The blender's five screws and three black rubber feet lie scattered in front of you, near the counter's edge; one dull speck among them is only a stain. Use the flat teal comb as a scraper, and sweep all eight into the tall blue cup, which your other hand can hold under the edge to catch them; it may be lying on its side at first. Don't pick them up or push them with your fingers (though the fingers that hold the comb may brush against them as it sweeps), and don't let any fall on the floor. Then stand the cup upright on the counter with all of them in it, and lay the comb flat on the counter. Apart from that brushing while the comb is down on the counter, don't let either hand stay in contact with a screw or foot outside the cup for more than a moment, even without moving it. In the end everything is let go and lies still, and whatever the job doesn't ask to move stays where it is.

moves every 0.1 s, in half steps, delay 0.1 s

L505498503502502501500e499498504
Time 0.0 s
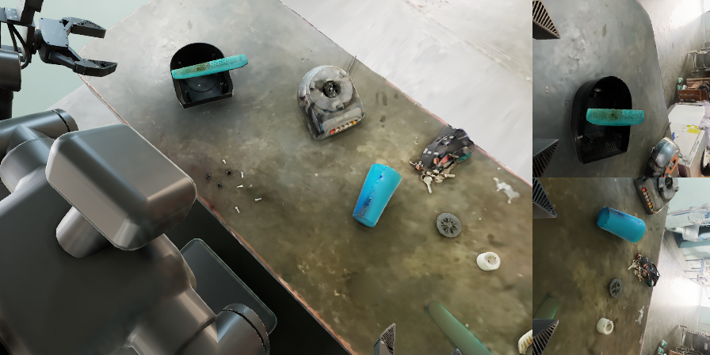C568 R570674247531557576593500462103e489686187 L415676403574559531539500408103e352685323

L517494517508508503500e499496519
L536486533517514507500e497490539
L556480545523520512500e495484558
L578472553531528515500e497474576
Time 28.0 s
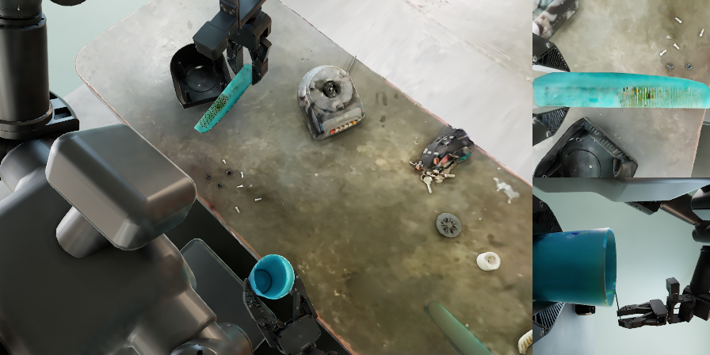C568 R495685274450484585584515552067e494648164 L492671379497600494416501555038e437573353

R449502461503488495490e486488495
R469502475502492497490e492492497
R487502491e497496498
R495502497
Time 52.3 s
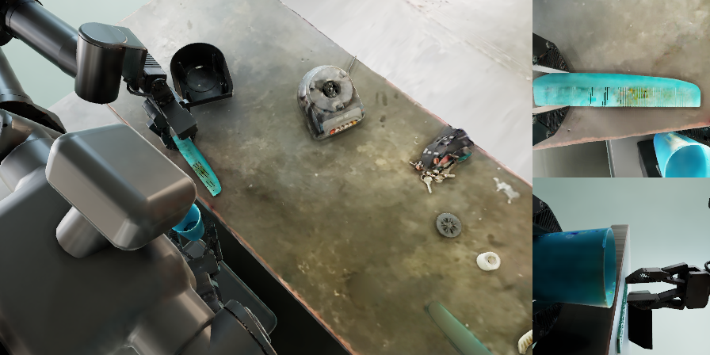C568 R451726314467500594594500533067e512685196 L448711358507599491420500439038e370628385

R563428437
R563428437e548408453
R561430438e546404459
R560430437
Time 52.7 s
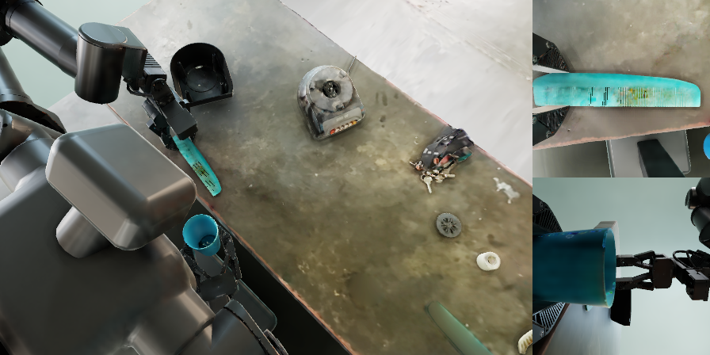C568 R464712301468499595595500532067e523667186 L448711358507599491420500439038e370628385

R560432437
R560432437
R560432437
R560432437
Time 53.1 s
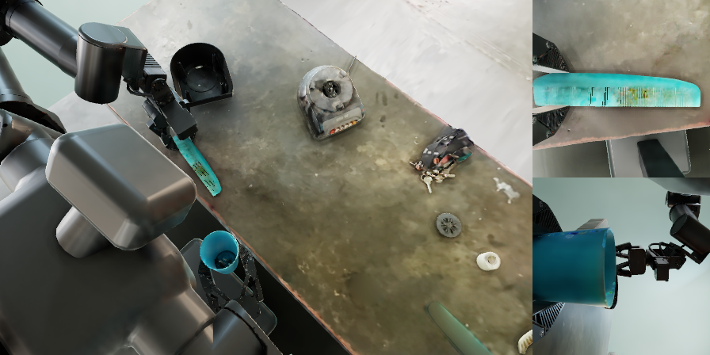C568 R477697288468499595595500532067e533647183 L448711358507599491420500439038e370628385

R534462463
R508492489
hold
hold
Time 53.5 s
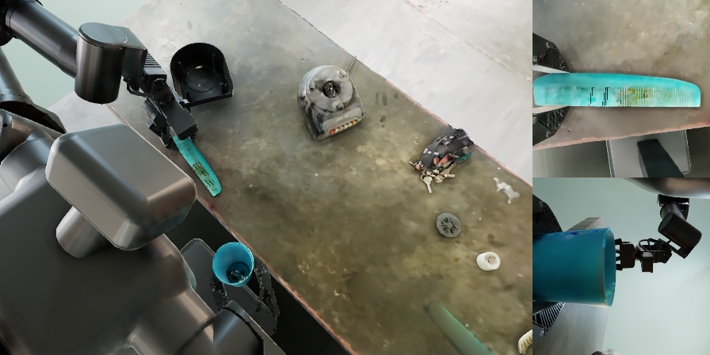C568 R483690282468500595595500532067e537634184 L448711358507599491420500439038e370628385

hold
R499500502e500502500
R501502508e500506500
R506504519501498498490e500512500
R509506529503496500490e499518502
R514506535e497520500
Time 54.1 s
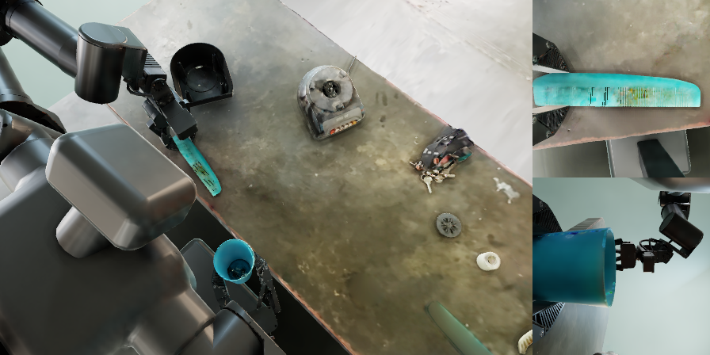C568 R484691285466500594594500534067e537636184 L448711358507599491420500439038e370628385

R520508537e497520500
R527506539501498498490e496520499
R533504540e492520497
R538502540e487520491
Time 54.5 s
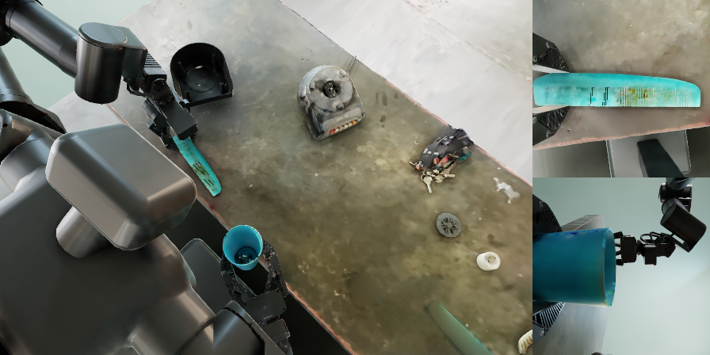C568 R488692292465499594594500535067e536639184 L448711358507599491420500439038e370628385

R540502533e482520487
R543504526499504502490e478516482
R546506518498506503490e478512482
R543504511e483506486
